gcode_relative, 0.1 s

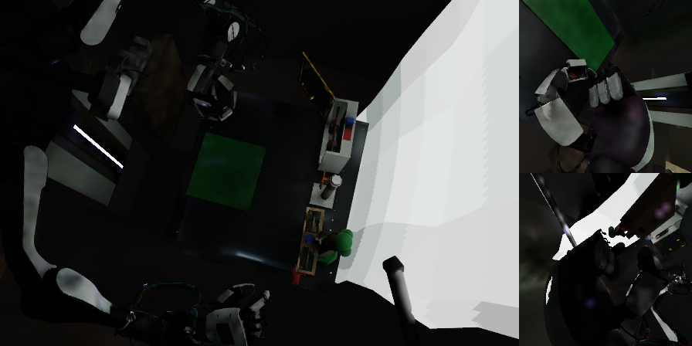R 529 -290 184, 34 87 -35, -76 3 -65, 26, tips 19 98 73, 20 47 77, 16 74 8, 35 72 0, 51 73 -14. L 294 176 46, 51 -34 -79, -58 -82 -2, 40, tips 32 -102 70, 30 -35 72, 21 -72 11, 36 -69 -3, 50 -67 -14. Camera 531 -268 1162, -7 25 -97, 97 26 0

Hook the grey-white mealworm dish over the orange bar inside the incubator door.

T1 G91 G1 X0.0 Y0.0 Z0.0 A0.0 B0.0 C0.0 S32.5
T2 G91 G1 X16.1 Y-1.7 Z4.2 A-0.9 B-1.9 C3.4 S26.4
